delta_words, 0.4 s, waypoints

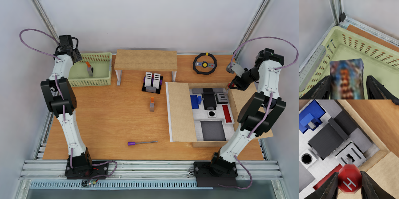R 410 778 537, -30 92 23, 66 3 75, 26. L -452 818 758, -33 72 61, 88 -1 48, 42. Camera 961, 0 86 50, 100 0 0

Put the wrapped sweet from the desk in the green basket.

R right 0 close 15 L left 10 down 60 tipnear 3 cw 1 tipright 1 close 22
